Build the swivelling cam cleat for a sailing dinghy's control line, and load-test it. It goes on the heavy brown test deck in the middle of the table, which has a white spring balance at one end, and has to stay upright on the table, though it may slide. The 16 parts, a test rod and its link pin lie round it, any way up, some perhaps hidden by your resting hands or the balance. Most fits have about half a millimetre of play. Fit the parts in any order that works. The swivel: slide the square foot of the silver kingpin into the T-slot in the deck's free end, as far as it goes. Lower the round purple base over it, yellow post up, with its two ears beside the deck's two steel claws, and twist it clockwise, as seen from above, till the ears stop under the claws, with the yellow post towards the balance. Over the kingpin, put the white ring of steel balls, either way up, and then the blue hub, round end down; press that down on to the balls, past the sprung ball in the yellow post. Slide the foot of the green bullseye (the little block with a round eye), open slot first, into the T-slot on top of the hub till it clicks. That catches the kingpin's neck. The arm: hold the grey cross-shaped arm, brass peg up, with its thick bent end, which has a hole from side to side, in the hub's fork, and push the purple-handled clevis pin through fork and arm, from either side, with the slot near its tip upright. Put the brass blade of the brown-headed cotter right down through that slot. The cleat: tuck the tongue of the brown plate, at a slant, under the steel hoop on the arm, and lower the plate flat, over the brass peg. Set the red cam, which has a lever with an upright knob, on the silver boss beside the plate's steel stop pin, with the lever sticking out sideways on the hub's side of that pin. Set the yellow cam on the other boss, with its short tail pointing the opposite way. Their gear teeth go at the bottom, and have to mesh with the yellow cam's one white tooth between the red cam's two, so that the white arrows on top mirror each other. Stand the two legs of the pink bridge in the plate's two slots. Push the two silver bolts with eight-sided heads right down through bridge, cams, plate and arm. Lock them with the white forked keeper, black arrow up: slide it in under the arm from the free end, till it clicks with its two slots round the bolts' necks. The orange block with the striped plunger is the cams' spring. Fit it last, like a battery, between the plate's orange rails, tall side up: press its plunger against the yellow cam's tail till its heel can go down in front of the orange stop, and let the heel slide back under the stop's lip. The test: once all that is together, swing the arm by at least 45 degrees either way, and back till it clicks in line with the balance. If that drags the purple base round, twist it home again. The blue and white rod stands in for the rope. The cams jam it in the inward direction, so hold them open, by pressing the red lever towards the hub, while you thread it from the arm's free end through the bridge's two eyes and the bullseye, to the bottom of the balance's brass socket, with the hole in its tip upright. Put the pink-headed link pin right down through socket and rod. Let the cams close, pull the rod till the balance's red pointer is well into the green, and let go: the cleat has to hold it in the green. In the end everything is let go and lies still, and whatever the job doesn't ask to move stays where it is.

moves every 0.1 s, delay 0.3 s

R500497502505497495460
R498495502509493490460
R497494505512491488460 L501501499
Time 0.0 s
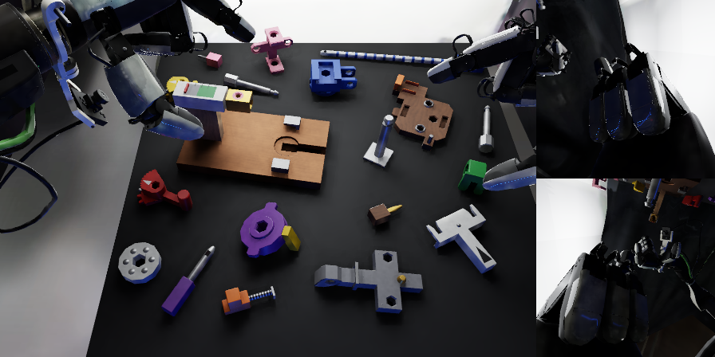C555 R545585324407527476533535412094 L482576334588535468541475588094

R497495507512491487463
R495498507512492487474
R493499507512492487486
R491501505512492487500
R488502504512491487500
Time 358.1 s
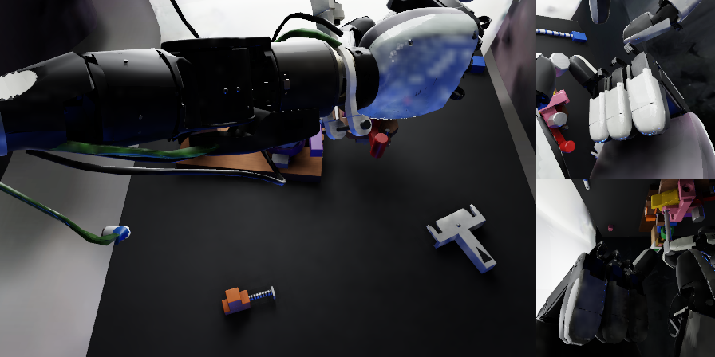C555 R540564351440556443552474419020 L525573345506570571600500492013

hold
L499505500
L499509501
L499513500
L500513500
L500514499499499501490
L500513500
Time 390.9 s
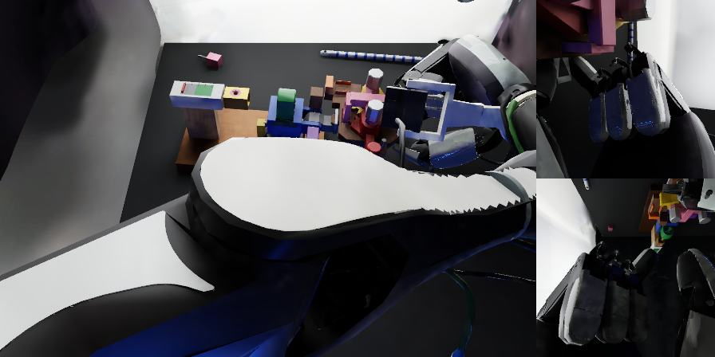C555 R540564351440556443552474419021 L535604337471595508514496599012

L502499499
L502500499
L502499499
L502500499
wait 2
L501500500500501500515
L500500500500501500515
L501500500500500500512
L500501501500500500508
L502501499499501500506
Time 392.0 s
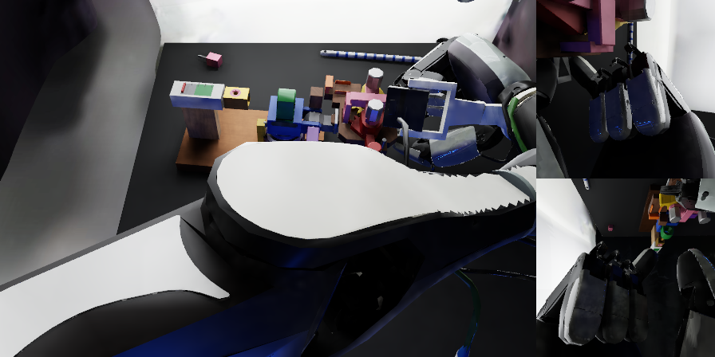C555 R540564351440556443552474419021 L535603337471595507513496599013

L502501499499501500505
L501501499500500500505
hold
L503498499
L505495498
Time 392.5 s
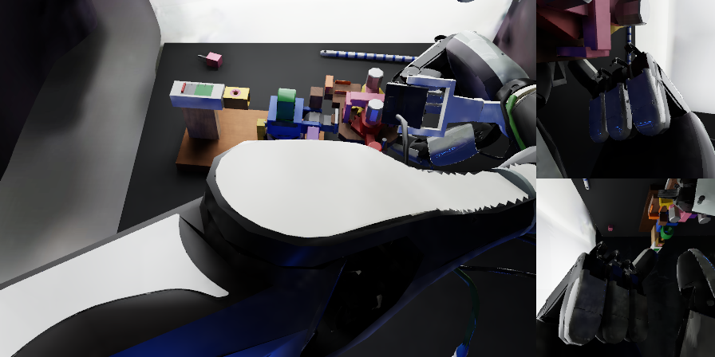C555 R540564351440556443552474419021 L534603337470595507512496599017

L513486497
L521477497
L518482497
L511491498
L503499499
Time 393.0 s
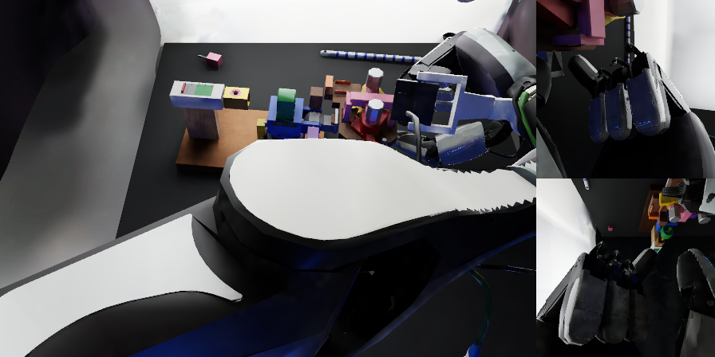C555 R540564351440556443552474419022 L537599336470595507512497599018

L499503499
L498502499
L498502499
L499501499
L499501500
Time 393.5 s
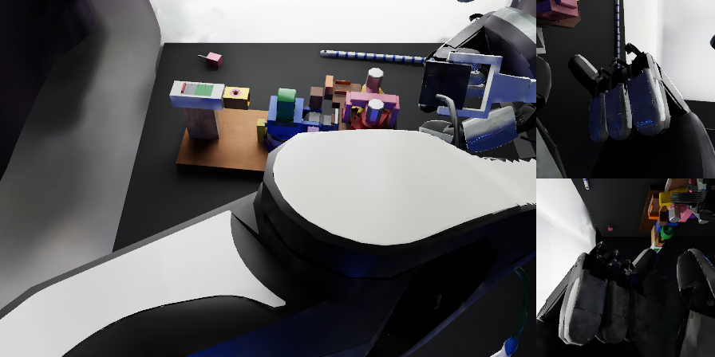C555 R540564351440556443552474419022 L541596336471595508513495599018

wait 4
L513498493498501499512
L527497486497503498512
L525497488498503498510
L528494483498505496507
L528493478496505496505
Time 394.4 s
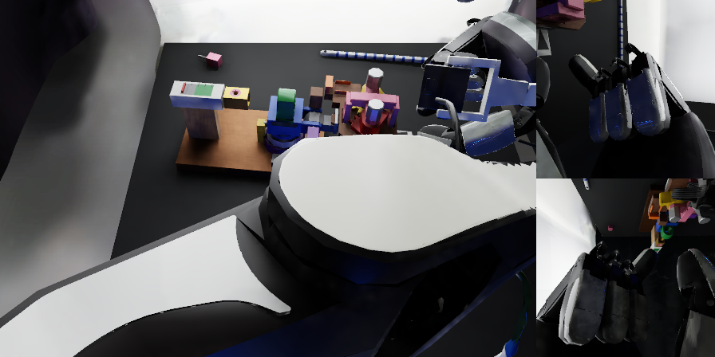C555 R540564351440556443552474419022 L541597335470595506512498599021

L528493475495505496505
L522494481496504497505
L520493476495506495505
L518493471493507494500
L516493471492507494500
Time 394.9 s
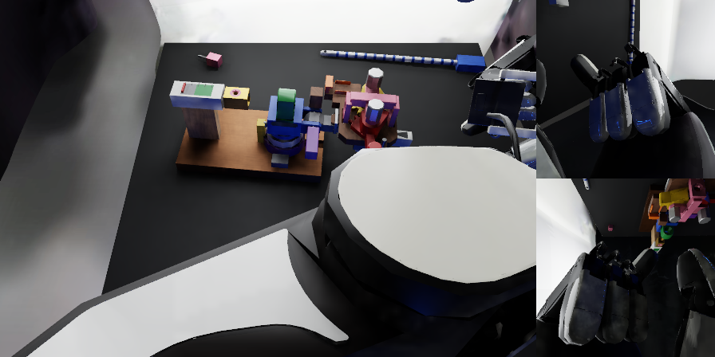C555 R540564351440556443552474419022 L553596326475597502518503598025

L505493472491507493500
L496493469490507491500
L480494473490505491500
L468496480491503491500
L469497491494501493500
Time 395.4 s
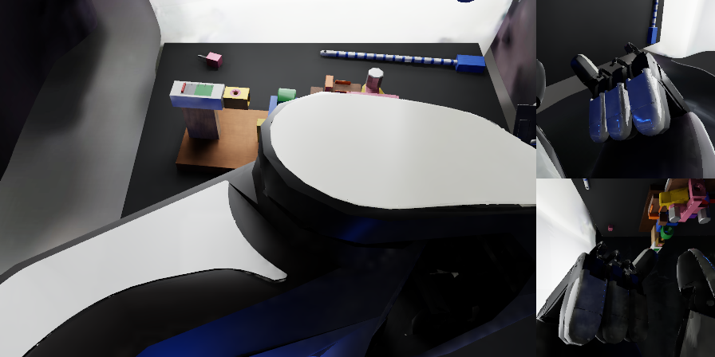C555 R540564351440556443552474419022 L560594311485598490531514594025

L465498496496499494500
L463499495495498493500
L458500493495497493500
L468500497497498495500
L468500499497497495500
